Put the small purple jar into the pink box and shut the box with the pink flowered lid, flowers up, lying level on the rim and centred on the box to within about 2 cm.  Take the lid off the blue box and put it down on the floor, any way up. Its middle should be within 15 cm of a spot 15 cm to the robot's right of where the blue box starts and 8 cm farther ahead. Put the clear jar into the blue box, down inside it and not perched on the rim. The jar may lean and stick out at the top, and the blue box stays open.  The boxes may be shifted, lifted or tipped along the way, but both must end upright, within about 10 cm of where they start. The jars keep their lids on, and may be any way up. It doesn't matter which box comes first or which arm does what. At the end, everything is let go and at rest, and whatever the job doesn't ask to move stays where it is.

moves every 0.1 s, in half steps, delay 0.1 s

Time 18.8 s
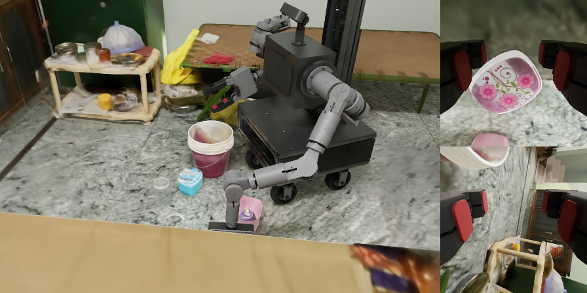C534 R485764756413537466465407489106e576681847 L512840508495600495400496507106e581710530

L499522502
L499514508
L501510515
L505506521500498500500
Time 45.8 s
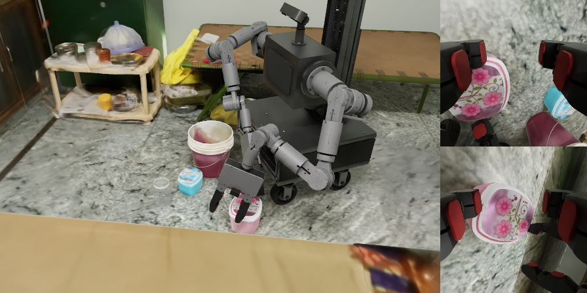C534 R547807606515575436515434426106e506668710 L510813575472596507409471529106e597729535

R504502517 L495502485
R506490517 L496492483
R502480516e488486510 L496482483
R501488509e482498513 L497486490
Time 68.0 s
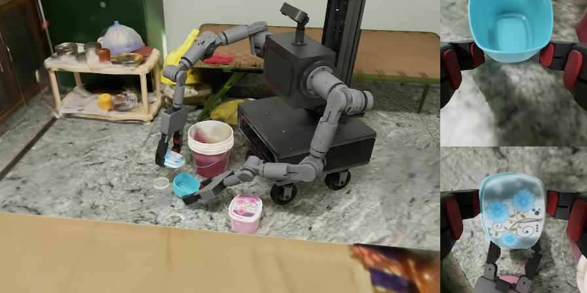C534 R431802664479597487540521589102e485666734 L466841642440565548563500578080e594745568

R473522520502490507490e491512518
R495504502
hold
hold
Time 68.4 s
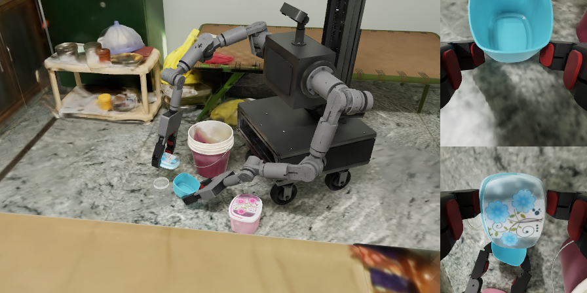C534 R425806668475596486532522592102e482670738 L466841642440564548563500578080e594745568

hold
R489514507501494503490e498510506
R464554523506474513490e492538514
R442596540512450524490e491566524
R440622550516436530490e492586533
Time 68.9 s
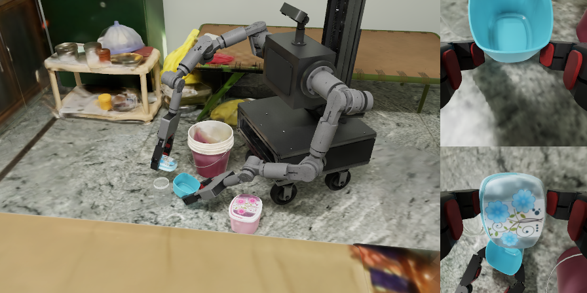C534 R420813670471594484517521596102e482675740 L466841642440565548563500578080e594745568

R458624548517430528490e497590537
R480606542517438523490e501576532
R496570526511460515490e503550520
R501528509504484506490e501520509
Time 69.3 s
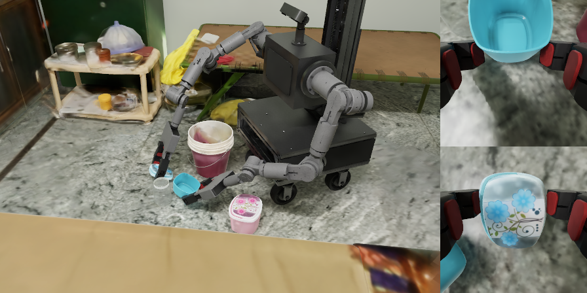C534 R413837680462590481469508595102e481691746 L466841642440564548563500578080e594745568

R501504503
hold
hold
hold
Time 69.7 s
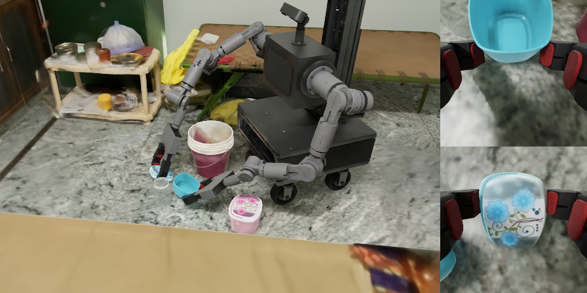C534 R413839680461590479466507594102e481693747 L466841642440564548563500578080e594745568

hold
R498500499500500500514 L498504499
R500500500500500500514 L500508500
R500500500500500500514 L500508500
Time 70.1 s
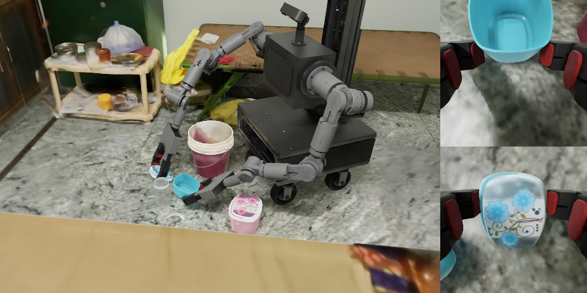C534 R413839680461590480466507594104e481693747 L466841641440564548562500578080e594745568

L500510500
L500506500500500500535
L500502500500500500535
L500500500500500500536
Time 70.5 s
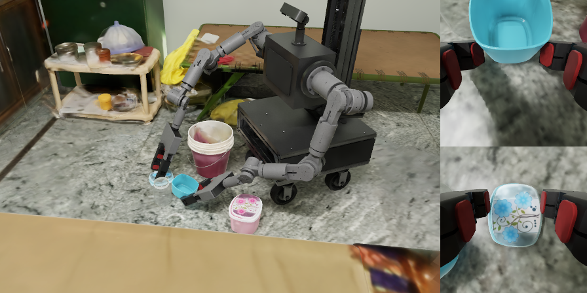C534 R413839680461590480465506594106e481693747 L465842641439564548562500579093e593745568

hold
hold
hold
R500496500
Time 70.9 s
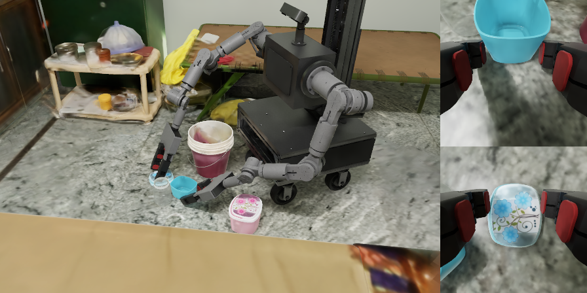C534 R413839680461590480465506594106e481693747 L465842641439564548562500579106e593745568

R502492501
R500490500e498482493
R500490500e498484493
R501490498
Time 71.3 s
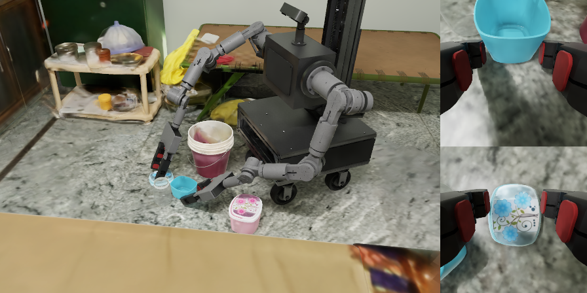C534 R413837681461590480466506594106e481691747 L465842641440564548562500579106e593745569

R498492499
R500494500 Le505504508
R500494500 Le505504508
R500496500 L504504501
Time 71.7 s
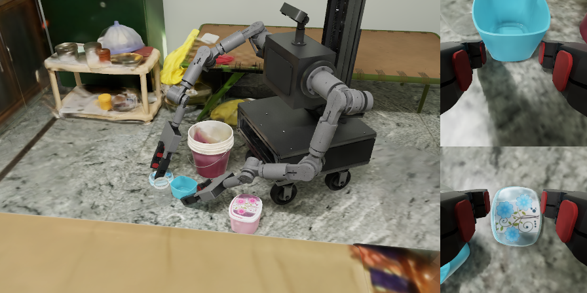C534 R413835679461590479466507594106e480689747 L466843641440564548563500578106e593745569

R500496500
R500496500
R500496500
R502496501
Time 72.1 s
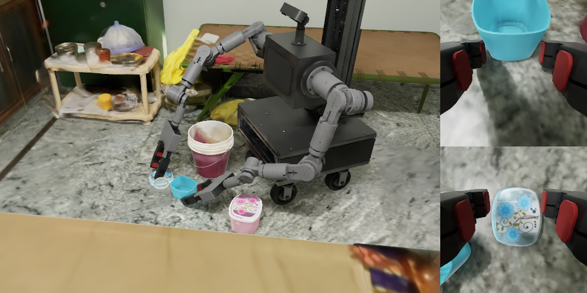C534 R413835679461590479466507594106e480688747 L466843641440564548562500578106e594745569

R502496501
R500494500
R500494500
R500496500
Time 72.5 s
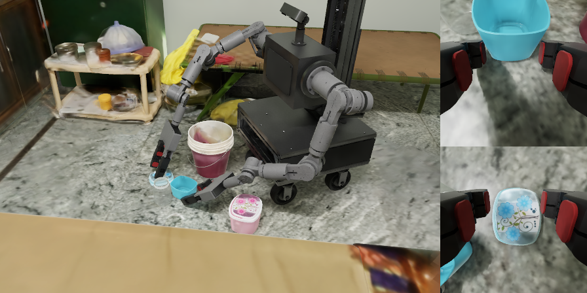C534 R413833679461590479466507594106e480687747 L466843642440564548563500578106e594745569

R500496500
R500496500
hold
hold
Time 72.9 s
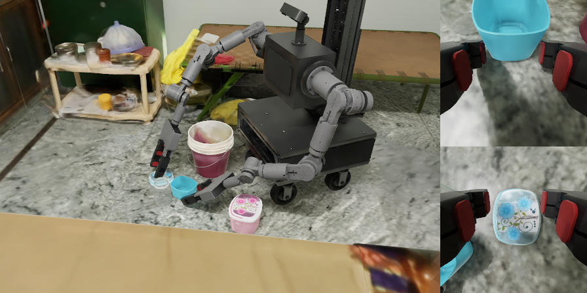C534 R413833679461590479466507594106e480686747 L466843642440564548563500578106e594745569

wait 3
R502478488500498500500e498484499
R512426462500490500500e494442498
R526374443502482501500e495396496
R542344445504478501500e503368499
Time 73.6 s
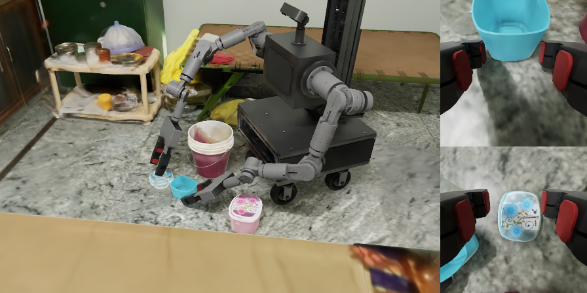C534 R415822675462590478461506592106e479678747 L466843642440564548563500578106e594745569

R555346467506478502500e513362505
R552378498510482502500e521382506
R531422510508490501500e518424505
R511468504e507470503
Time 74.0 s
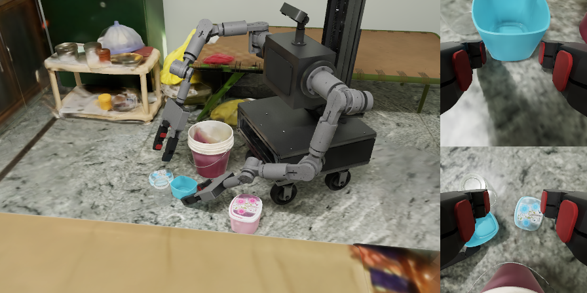C534 R425795670465591477448501585106e481654748 L466843642440564548563500578106e594745569

R502494501
hold
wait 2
R498508476499494502500e499514491
R494530421495482509500e496552471
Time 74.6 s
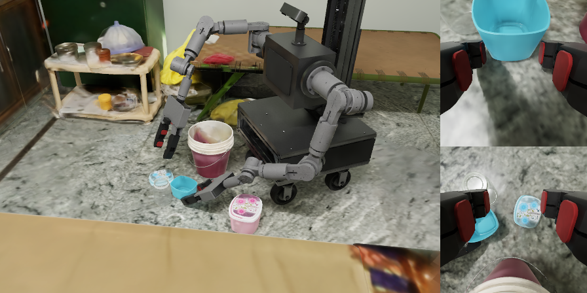C534 R426793670465591478447500585106e482652747 L466843642440564548563500578106e594745569

R500558370491470512500e500590451
R509572352491464514500e507610443
R518572374491470512500e514604452
R521554422493482506500e514572469
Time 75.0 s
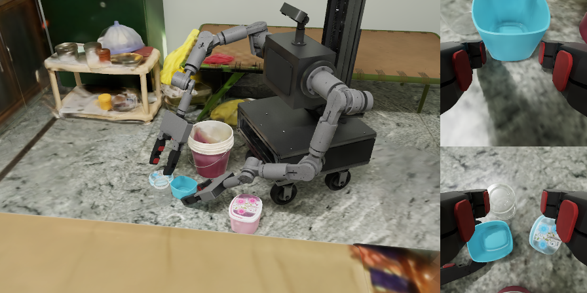C534 R427805644464586465430500572106e482668739 L466843642440564548563500578106e594745569

R511522470497494501500e507528488
R502504494
hold
hold
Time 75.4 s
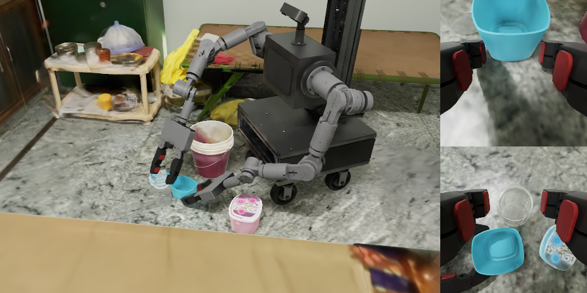C534 R429809637464585461427500568106e484676735 L466843642440564548563500578106e594745569

hold
R500512500
R498524499
R498524499
R498524499
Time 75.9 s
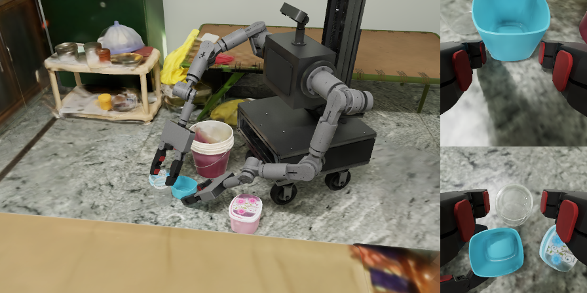C534 R428812638464585462427500568106e484679734 L466843642440564548563500578106e594745569

R497526497
R495526496
R500526496
R501518498
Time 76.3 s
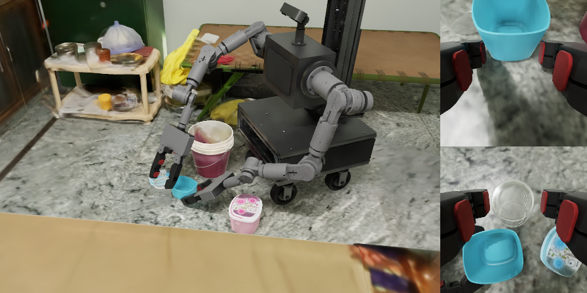C534 R427817637464585462427499568106e486684733 L466843642440564548563500578106e594745569

R499514497
R497516497
R497518497
R499518497
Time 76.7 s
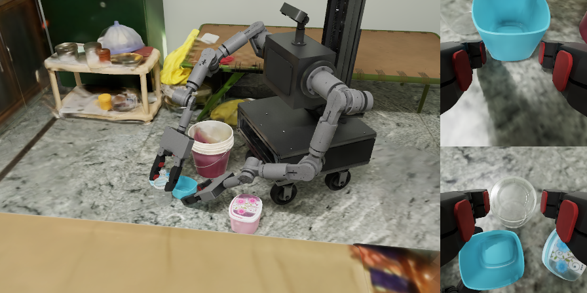C534 R427821636464585462426500568106e487687732 L466843642440564548563500578106e594745569

R501514498e509506488
R501512498e508504490
R499512497
R498510499
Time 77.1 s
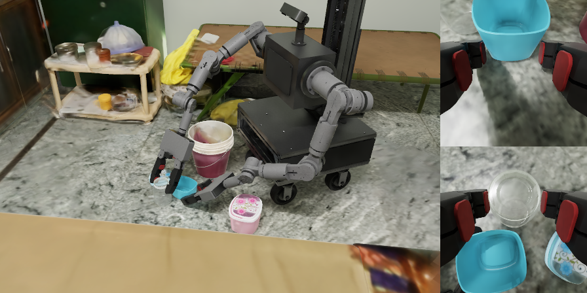C534 R427824636464585462427500568106e488689730 L466843642440564548563500578106e594745569

R500492500500500500460
R503476499500500500460
R500472500500500500460
R497480501499500502473
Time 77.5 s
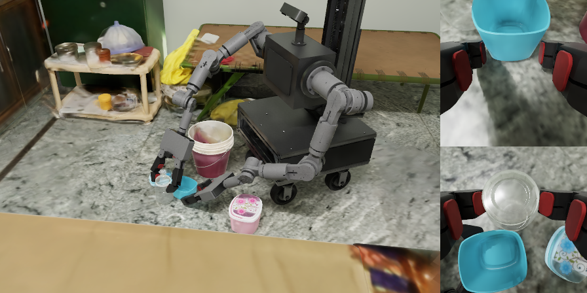C534 R428822636465585461427500568071e488688730 L466843642440564548563500578106e594745569

R497492501499500502476
R498498499500500500475
R498498499500500500475
hold
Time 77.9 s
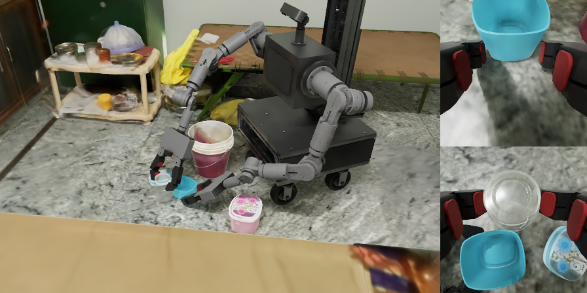C534 R427820636464585462426500568070e487686731 L466843642440564548563500578106e594745569

hold
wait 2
R510472480497498501490e496480500
R531410447491492501490e490436505
R547370432488488504490e488404510
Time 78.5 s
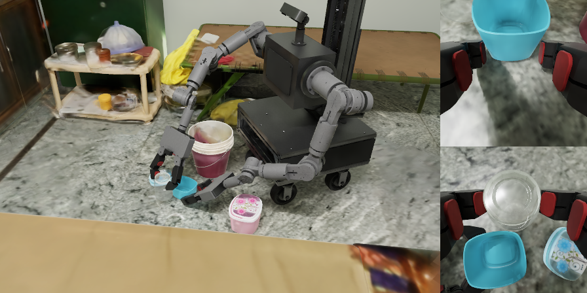C534 R429816633464584460425500567070e487683731 L466843642440564548563500578106e594745569

R544394452490490503490e493420508
R515452482497494503490e498464506
R501490498
hold
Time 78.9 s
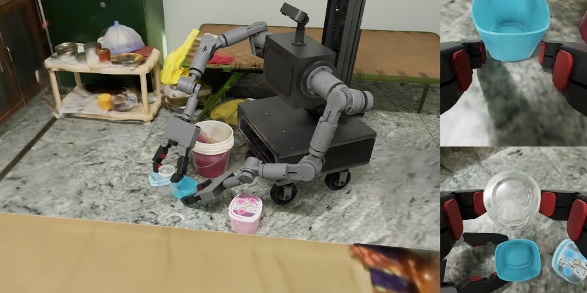C534 R436798624465581453422503562070e485669733 L466843642440564548563500578106e594745569

hold
hold
R510504512503500499490e499496504
R537512542508500495490e492482516
R563514577514500492490e487466529
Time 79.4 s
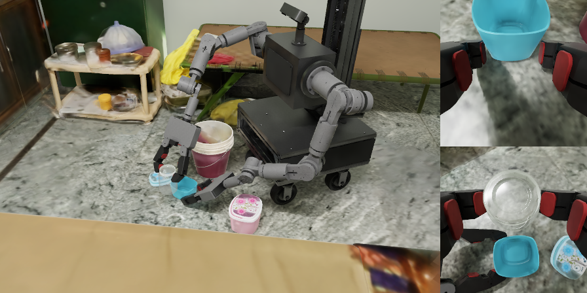C534 R438799627466582454422503562070e485668734 L466843642440564548563500578106e594745569

R571510595516500491490e486458536
R552502593515500495490e489460534
R533500564509500499490e493474523
R512500526e498490510
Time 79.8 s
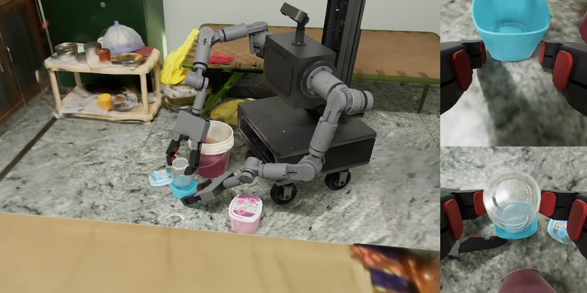C534 R451801645471588463422500563070e483661740 L466843642440564548563500578106e594745569

R500500506
R500500500
hold
hold
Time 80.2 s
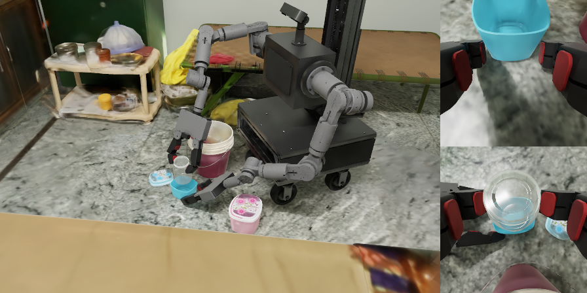C534 R452801647470588464422499563070e482660741 L466843642440564548563500578106e594745569

R500512504
R502522507
R501516503
R500518500
R500524500
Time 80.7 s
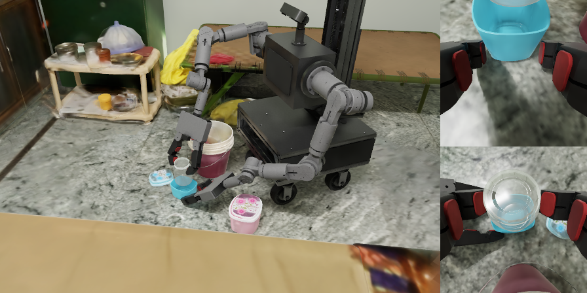C534 R452805648470588464422499563070e482662740 L466843642440564548563500578106e594745569

R502524501
R500524500
R500528500
R502524501
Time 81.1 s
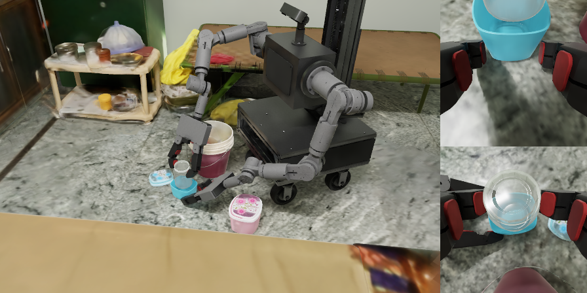C534 R452810648470588464422499563070e483665739 L466843642440564548563500578106e594745569

R502524501
R499526497
R500524500
R500524500
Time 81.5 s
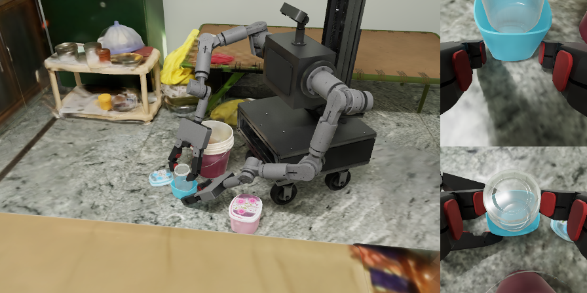C534 R452815648470588464422499563070e483669737 L466843642440564548563500578106e594745569

R500526500
R502522501
R500520500
R498522499
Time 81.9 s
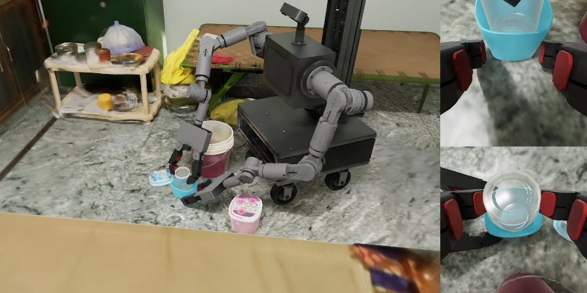C534 R452820648470588464422499563070e483673736 L466843642440564548563500578106e594745569

R500522500
R503520499
R501510498 L509498493497500497500
R500502500 L519498484496500494500
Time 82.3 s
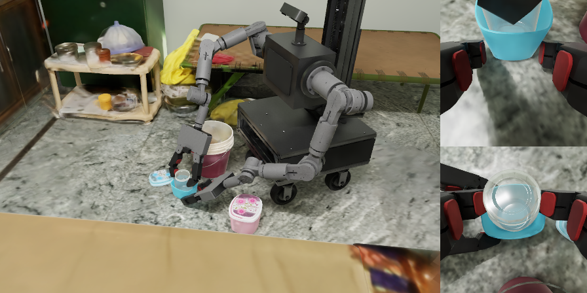C534 R452824648470588464422499563070e484676735 L466843642440565548563500578106e594745569

L522500481494500493500
L522502481494500493500
L515504489
L512500490497500497500
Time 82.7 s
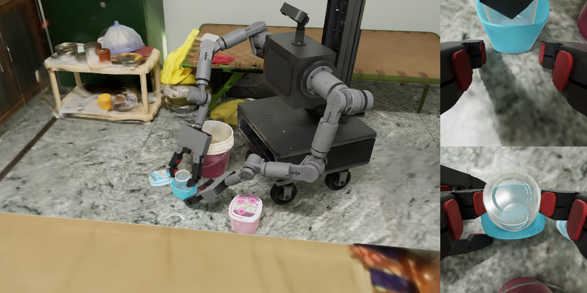C534 R452824648470588464422499563070e484676735 L470842639443568546563500578106e597746569

L518498486496500494500
L522500483496500494500
L522500481496500494500
L513500488
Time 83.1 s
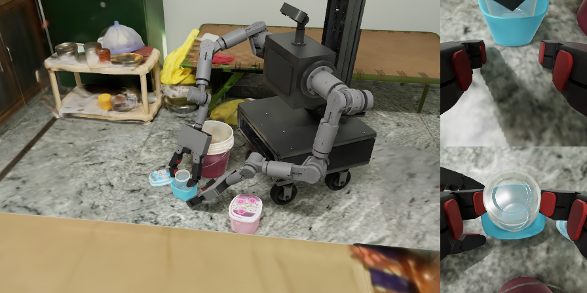C534 R452824648470588464422499563070e484676735 L474842636446572544563500578106e598747567

R500500500500500500540 L505500498
R500500500500500500540 L500500500
R500500500500500500536
hold
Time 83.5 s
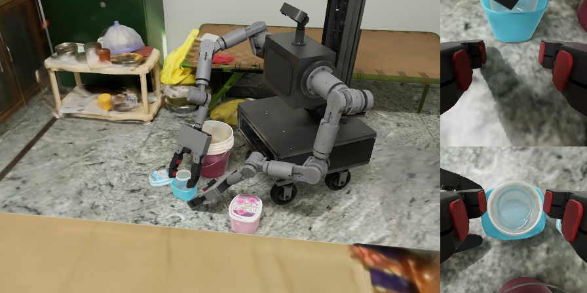C534 R452824648470588464422499563105e484676735 L475842635446573543563500578106e599747567

hold
hold
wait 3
R500488500 L503494499
R500476500 L505488498
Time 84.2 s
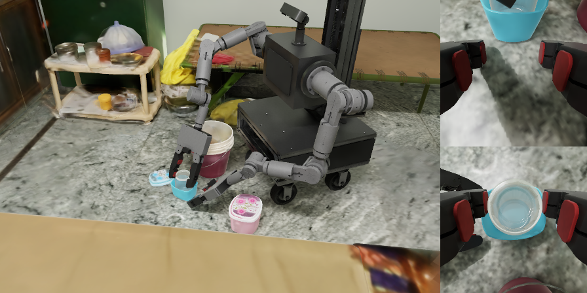C534 R452824648470588464422499563106e484676735 L475842635447573543563500578106e599747567

R498472499 L503486497
R498482499 L503492499
R500482500 L503492497
R500476500 L503488497
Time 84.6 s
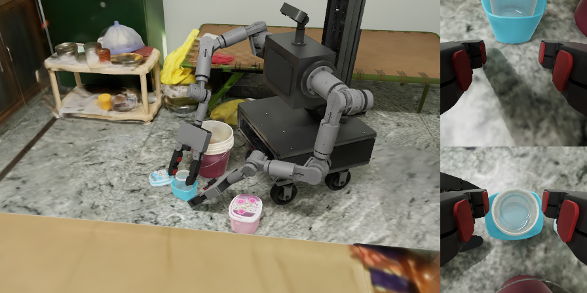C534 R452819647470588463422499562106e483672736 L475839634446573543563500578106e600747566

R498472499 L503486497
R497482501 L503492497
R499486502 L503496499
R500484500 L503494499
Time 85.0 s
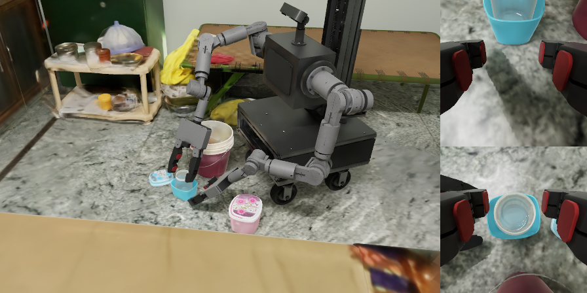C534 R451814647470588463422499562106e483669737 L476837634446573543563500578106e601747565

R502486501 L501492498
R500486500 L501492498
R500488500 L503494499
R498488499 L503496499
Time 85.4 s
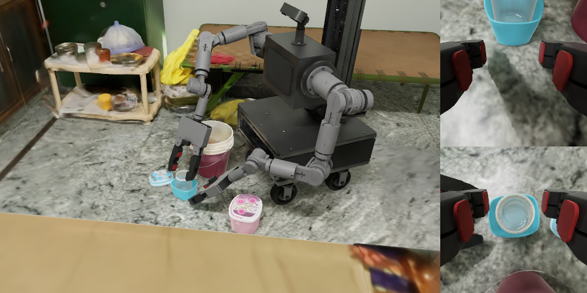C534 R452811647470588463422499562106e483667738 L476836633446573543563500578106e602747564

R500492500 L501496498
R500492500
R500492500
R499492502
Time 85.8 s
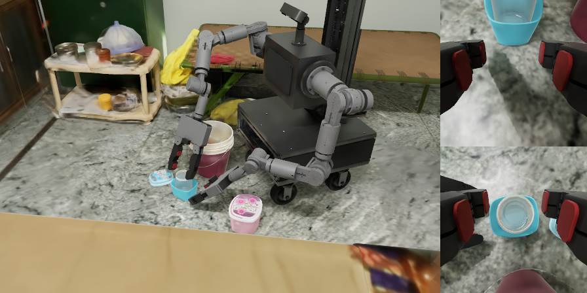C534 R452810647470588463422499562106e483666738 L477835633446573543563500578106e602747564

R500492500
R500494500
R500494500
R500496500
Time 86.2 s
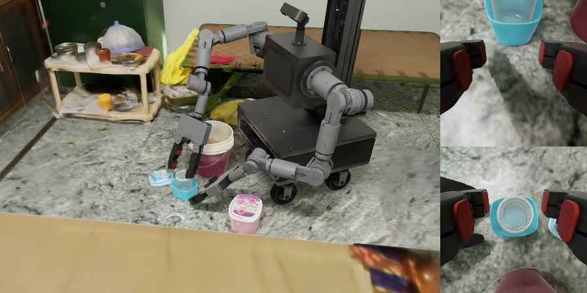C534 R452808647470588463422499562106e483664739 L477835633446573543563500578106e602747564

R500496500
R500494500
R500494500
R500496500
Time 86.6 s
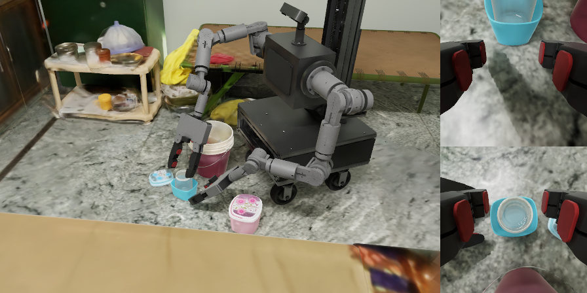C534 R452807647470588463422499562106e482664739 L477835633446573543563500578106e602747564

R500496500
R500496500
R500494500
R500494500
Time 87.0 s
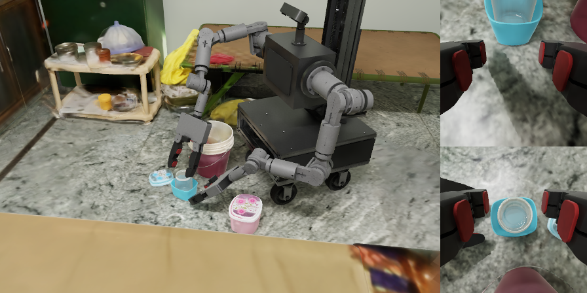C534 R452806647470588463422499562106e482663739 L477835633446573543563500578106e602747564

R500496500
hold
hold
hold
